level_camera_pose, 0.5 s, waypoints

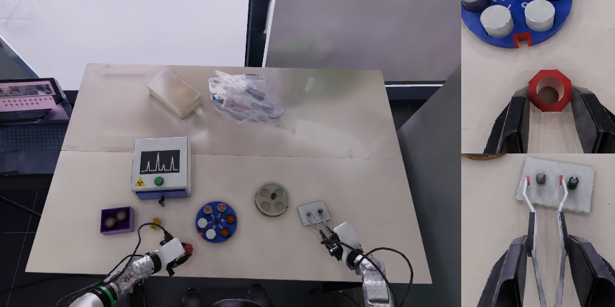R 299 929 174, -31 71 63, 90 1 44, 30. L -129 961 139, 65 65 39, 52 -1 -86, 30. Camera 985, 0 90 43, 100 0 0
R575732293469571563590501544030 L468740285565565539552499414030

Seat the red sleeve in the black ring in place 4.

R575732293468571563590501544028 L468728285572555542551499414000
